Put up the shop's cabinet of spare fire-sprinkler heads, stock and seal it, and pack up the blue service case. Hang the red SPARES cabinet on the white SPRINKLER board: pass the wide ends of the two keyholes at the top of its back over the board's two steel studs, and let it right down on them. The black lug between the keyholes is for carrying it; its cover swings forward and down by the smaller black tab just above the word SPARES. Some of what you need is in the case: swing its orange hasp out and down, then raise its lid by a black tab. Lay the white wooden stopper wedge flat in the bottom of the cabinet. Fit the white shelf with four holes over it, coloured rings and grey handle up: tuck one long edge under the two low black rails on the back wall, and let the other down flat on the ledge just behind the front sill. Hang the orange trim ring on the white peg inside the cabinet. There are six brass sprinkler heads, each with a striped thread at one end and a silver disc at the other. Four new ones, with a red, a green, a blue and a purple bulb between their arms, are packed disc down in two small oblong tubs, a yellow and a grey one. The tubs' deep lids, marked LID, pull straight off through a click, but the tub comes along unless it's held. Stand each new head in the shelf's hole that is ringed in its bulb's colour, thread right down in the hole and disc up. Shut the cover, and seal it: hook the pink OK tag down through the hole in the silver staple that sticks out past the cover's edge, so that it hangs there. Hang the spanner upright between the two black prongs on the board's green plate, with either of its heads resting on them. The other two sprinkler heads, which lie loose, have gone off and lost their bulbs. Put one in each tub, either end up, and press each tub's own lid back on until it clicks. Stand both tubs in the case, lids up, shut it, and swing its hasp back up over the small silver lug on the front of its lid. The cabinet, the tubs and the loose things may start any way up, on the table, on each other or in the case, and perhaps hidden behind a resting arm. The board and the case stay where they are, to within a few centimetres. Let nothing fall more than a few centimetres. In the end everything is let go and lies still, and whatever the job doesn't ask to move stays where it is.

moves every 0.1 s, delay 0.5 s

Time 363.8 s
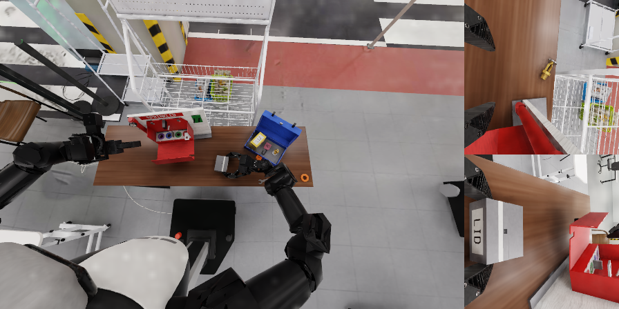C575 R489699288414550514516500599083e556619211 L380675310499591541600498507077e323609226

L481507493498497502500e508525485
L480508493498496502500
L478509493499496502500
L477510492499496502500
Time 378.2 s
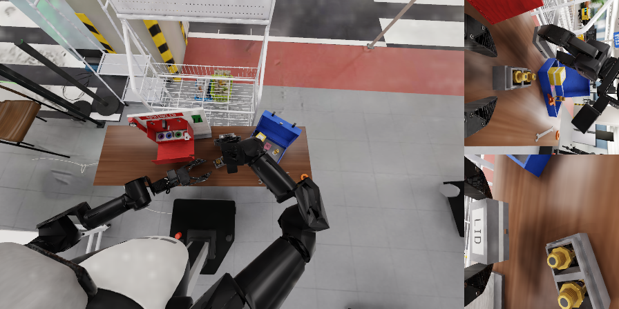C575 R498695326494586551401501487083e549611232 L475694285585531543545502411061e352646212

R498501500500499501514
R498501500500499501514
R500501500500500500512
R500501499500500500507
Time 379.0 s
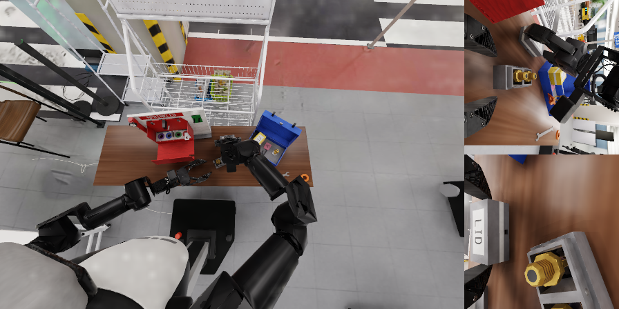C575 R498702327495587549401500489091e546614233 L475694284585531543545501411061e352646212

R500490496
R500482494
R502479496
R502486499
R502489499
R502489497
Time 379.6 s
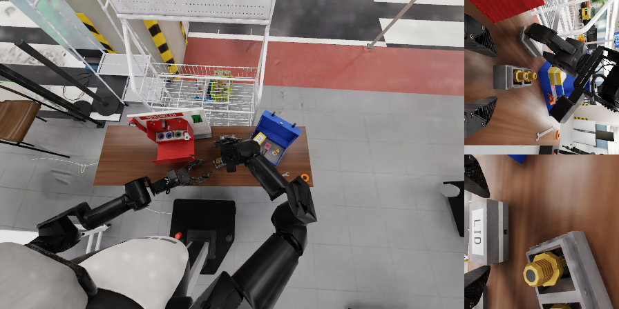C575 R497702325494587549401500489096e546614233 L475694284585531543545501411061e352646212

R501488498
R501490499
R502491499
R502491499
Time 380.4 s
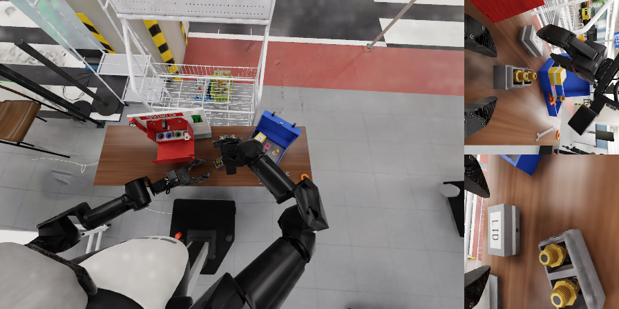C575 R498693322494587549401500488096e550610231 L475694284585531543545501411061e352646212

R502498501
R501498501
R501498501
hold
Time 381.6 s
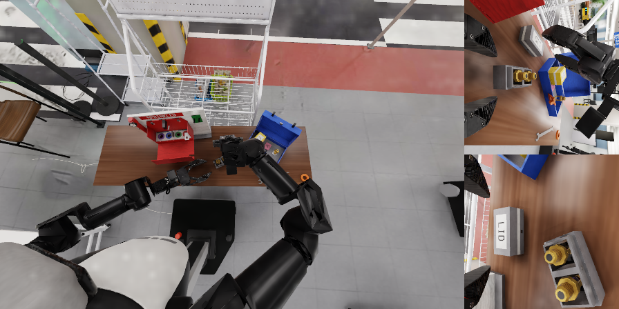C575 R498690322495587549401500489096e552608230 L475694284585531543545501411061e352646212

R531467503492516503500
R532479502492516502500
R530487501491516503500
R529500500491517503500
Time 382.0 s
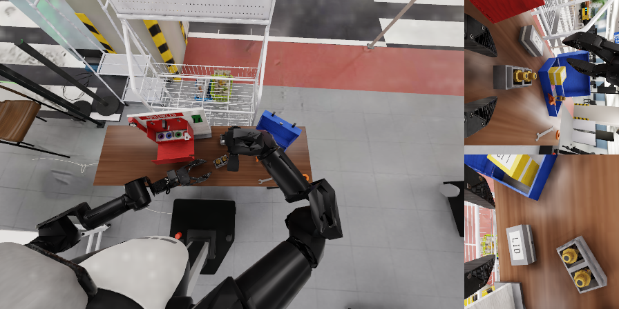C575 R507676320500592539400496508069e553603231 L475694284585531543545501411061e352646212

R529510500491517503500
R526518498490515503500
R522519500492513502500
R517518499494510502500
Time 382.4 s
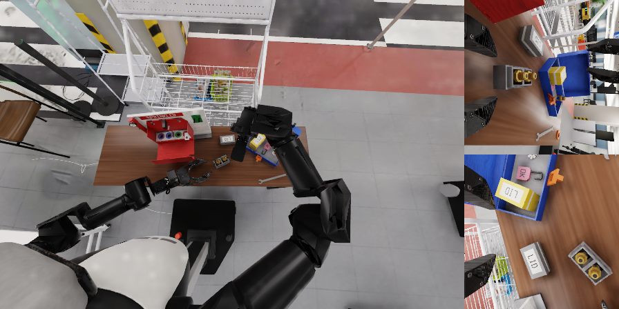C575 R521664320503597524406495534069e553598234 L475694284585531543545501411061e352646212

R509510499497505501500
R507508500497504501500
R507509500497505501500
R509510499497505501500
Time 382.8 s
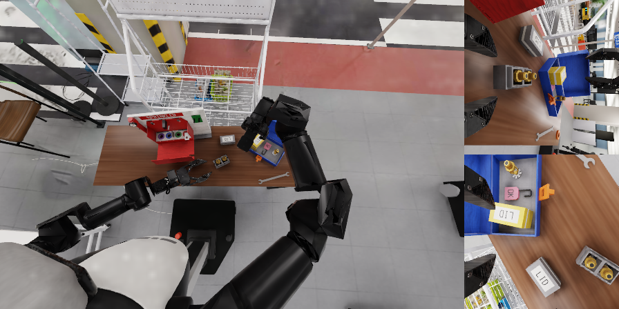C575 R531668320503599512415496552069e552597236 L475694284585531543545501411061e352646212

R507508499497504501500
R504507500497503501500
R503506500498503500500
R504506499498503500500
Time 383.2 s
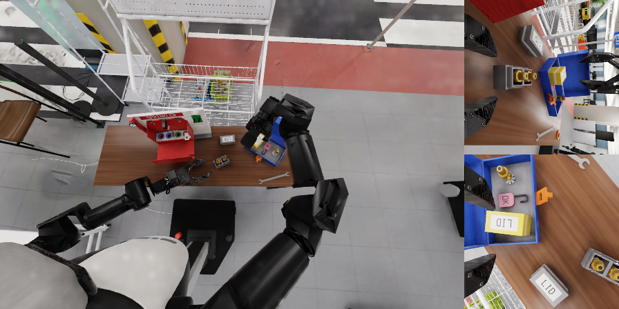C575 R536672320502600506420498560069e549598239 L475694284585531543545501411061e352646212

R505507499498503501500
R504506499498503501500
R501503500
hold
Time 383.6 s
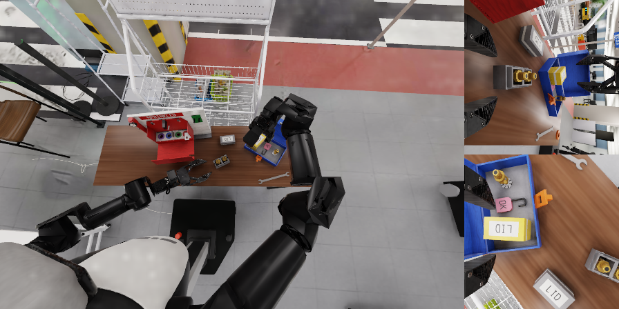C575 R539675319501600502424499565069e547599241 L475694284585531543545501411061e352646212

hold
hold
hold
hold
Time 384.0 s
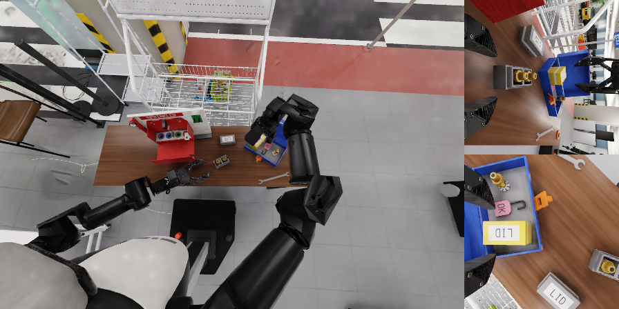C575 R541677319500600500427500568069e546599242 L475694284585531543545501411061e352646212

hold
R499511500
R498520501
R498522499
R500514498
R501511498
R500512499
R499512499
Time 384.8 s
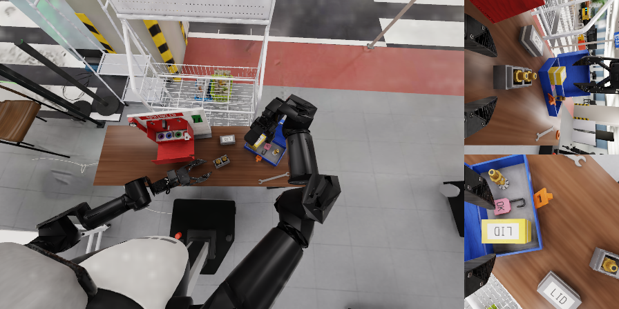C575 R540681320500600501426500568069e545600243 L475694284585531543545501411061e352646212

R500510499
R501508498
R501507498
R500508499
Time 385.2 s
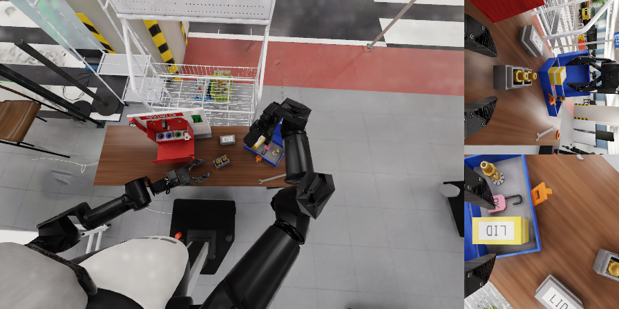C575 R540685320500600500427500568069e543601244 L475694284585531543545501411061e352646212

R500509499
R500506499500500500460
R501503499500500500460
R501501499500500500460
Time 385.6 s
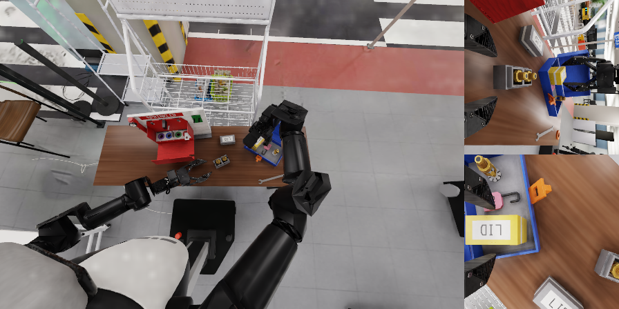C575 R540689320500600500427500568069e541602245 L475694284585531543545501411061e352646212

R501501499500501500460
R501501499500501499460
R501501499500500500460
hold
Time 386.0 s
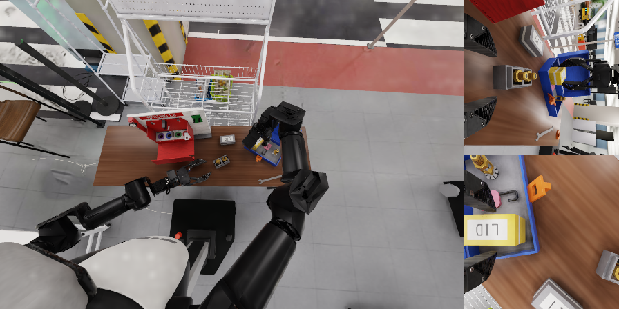C575 R540691320500600500426500568045e541602245 L475694284585531543545501411061e352646212

hold
hold
hold
hold
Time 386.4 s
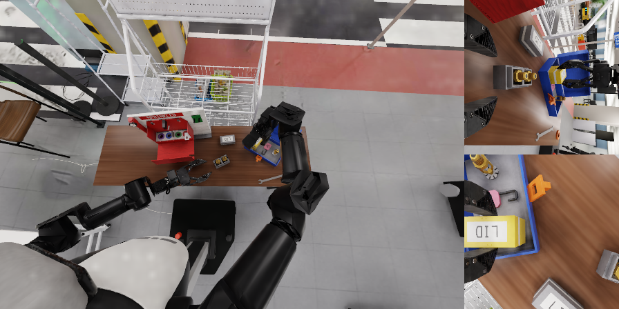C575 R539691320500600501427499568045e541603245 L475694284585531543545501411061e352646212

hold
R500488499 L505501486500500500507
R500475499 L510503472500500500507
R499468503 L513504465499501500506
R494467500502501500490 L513503466
R490467495502502500490 L513502466
R488470492501501501490 L513503466
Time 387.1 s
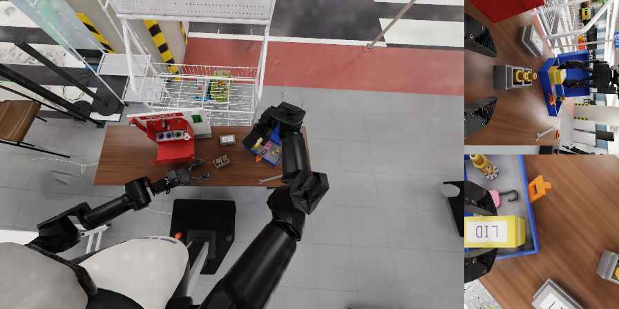C575 R540690318501600499427501568045e542602244 L476694283584531544546502411062e352646210

R482480485501503501490 L509501480
R477486479501504501490 L504499494
R475491474500503501490 L501498501
R475493476501504501490 L501498501
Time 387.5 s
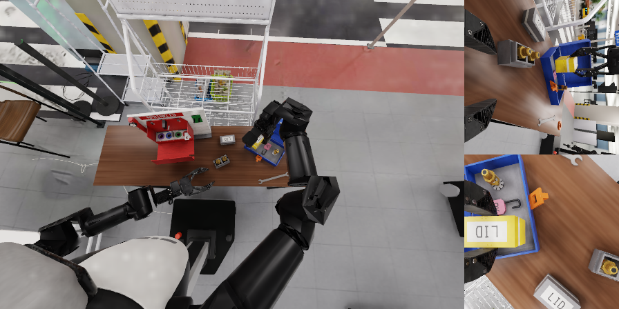C575 R538678317501600500428501570045e548600239 L480696269584531543545502411068e352647206

R475495475501505500490e515491481 L501498501
R474496474500504500490e512490484
R475495475501503500490
R474496475501504501490
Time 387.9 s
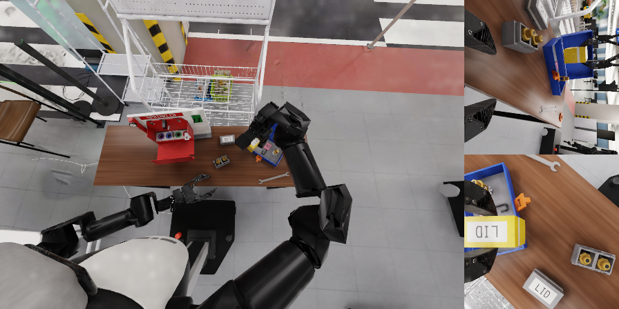C575 R531673309501600499433501574045e556599230 L482697264585531543545501411068e352648204

R475498474500504501490
R475499474500504501490
R475500474501505500490
R475500474500505500490
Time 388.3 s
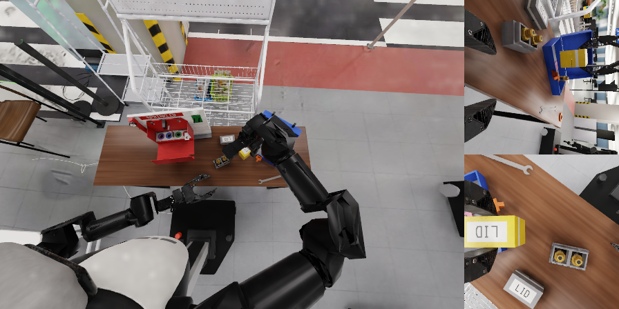C575 R521672298501600500439501579045e560598223 L482697264585531543545501411068e352648204

R475505473500504501490
R477510475500504500490
R478511476500503500490e498502502
R484506486e499498503
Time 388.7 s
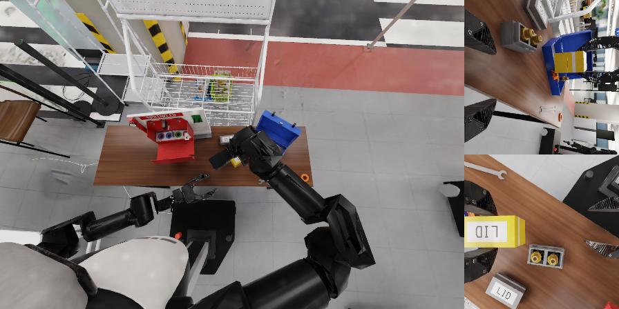C575 R511672287501600500446500584045e562598219 L483696264585531543545501411068e352648204

R491506494501500501490
R493510497501502500490
R493512494
R493510494
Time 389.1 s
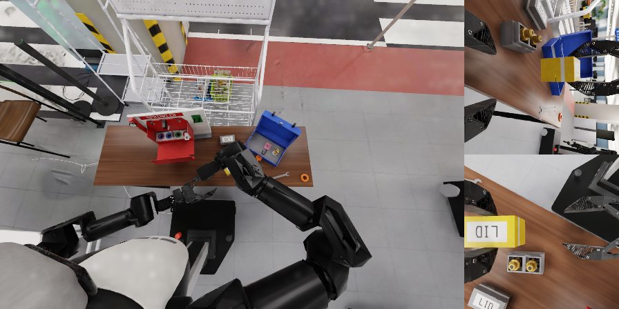C575 R502676276501600500452501588045e562600218 L483696264585531543545501411068e352648204

R495507497
R495506498500501501490
R495505499
R496505498
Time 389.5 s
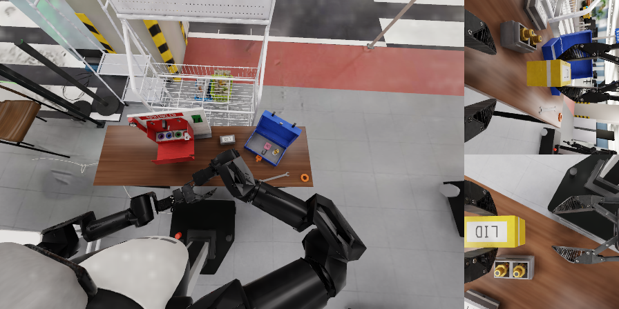C575 R499680274501600500453501588045e561601219 L483696264585531543545501411068e352648204

R496505499
R496504499
R497501500
R499499501
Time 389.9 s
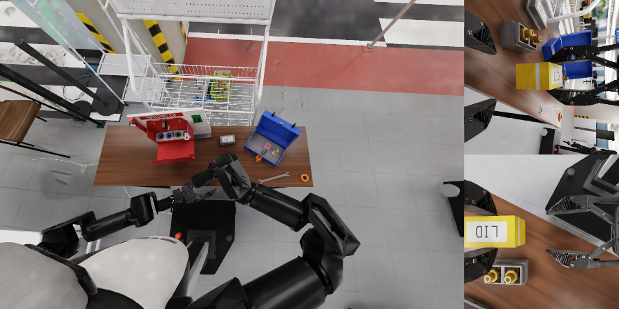C575 R498683272501600500454501589045e561603219 L483696264585531543545501411068e352648204

R499498502
R499498502
R499498502
R499498502
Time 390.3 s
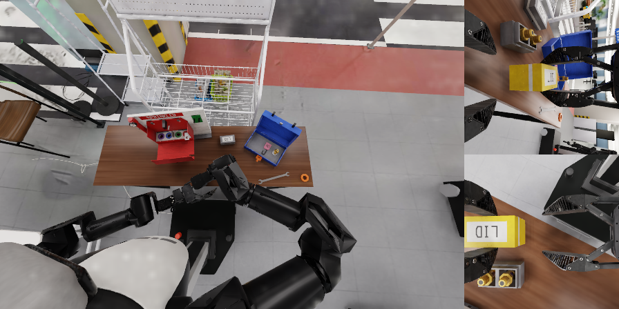C575 R497686271501600499454501589045e560604219 L483696264585531543545501411068e352648204

R499499502
R499499502
R499499502
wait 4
R500506500
R501510500
R501512497499501500490
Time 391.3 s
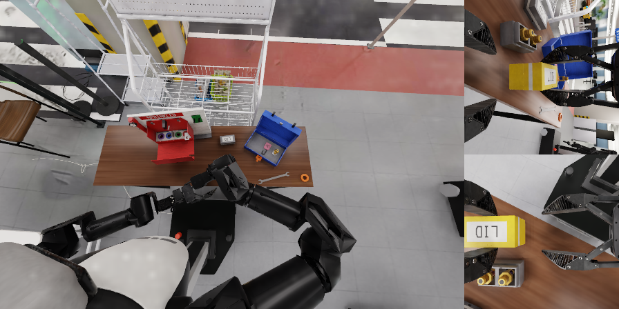C575 R497685272500600500454500589045e560604219 L483696264585531543545501411068e352648204

R501511497
R500509498
R501509498
R500509498
R501509498
R500506498
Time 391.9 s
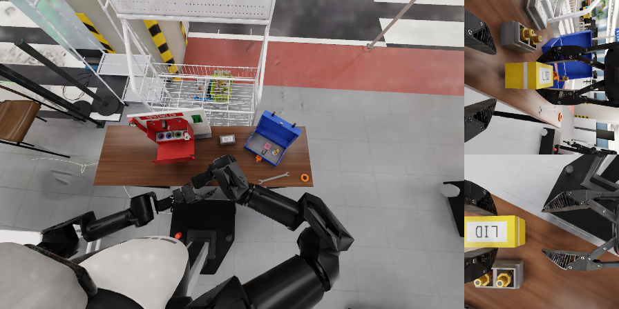C575 R497689272500600500455500589045e560605219 L483696264585531543545501411068e352648204

R500503498
R500502499
R501502499
R501501498
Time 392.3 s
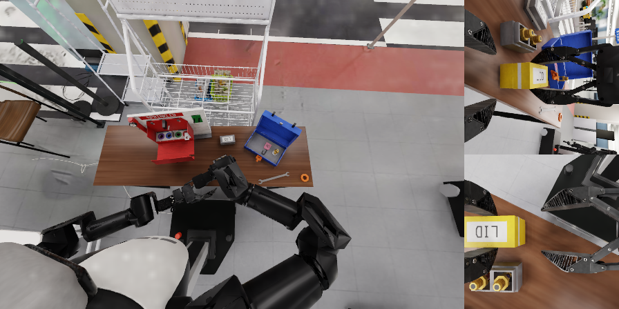C575 R497692272500600500455500589045e559606219 L483696264585531543545501411068e352648204

hold
hold
hold
hold
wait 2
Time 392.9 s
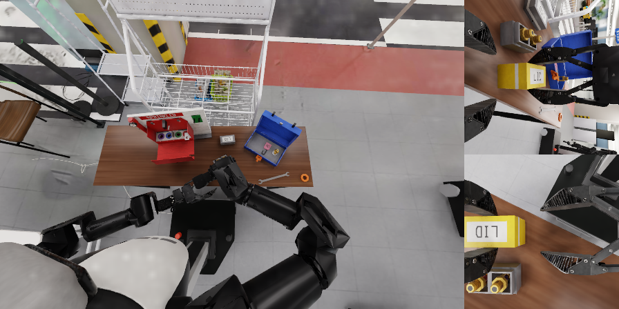C575 R497692272500600500455500589045e559607219 L483696264585531543545501411068e353648204

hold
L509504504
L516506508
L515507507499500500500
L508507504
L507507503
L508506503
L508504502
L506504502
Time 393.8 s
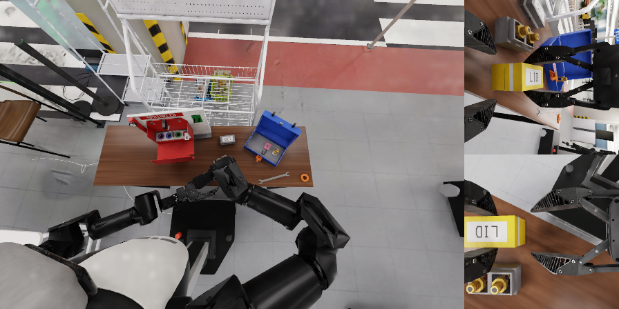C575 R497692271500600500455500589045e559606219 L487697267585531543545501411068e357649206

L504504501
L504504501
L505504501
L506503501
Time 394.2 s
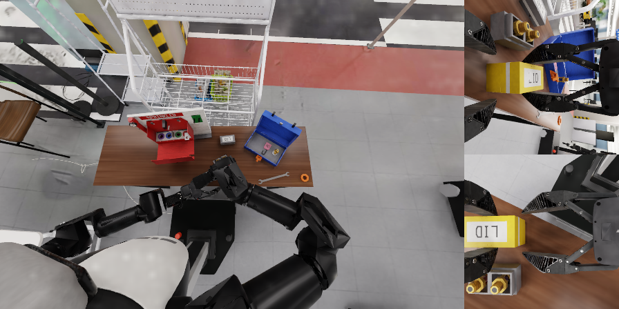C575 R497692271500600500455500589045e559606219 L491699269585531543545500411068e361650207

L503503500500500500460
L500502499500500500460
L499503498499500500460
L499502499500500500460
